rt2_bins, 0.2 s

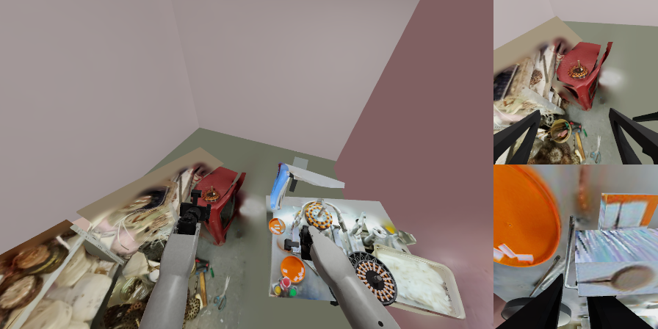R 423 -228 26, -3 -17 -98, 98 -20 0, 29. L 608 297 144, 79 10 -60, 0 -99 -16, 89. Base. Camera 158 59 868, 72 0 -70, 0 -100 0

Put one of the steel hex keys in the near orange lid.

0 129 127 125 127 127 128 170 128 128 128 128 128 128 2 128 128 128
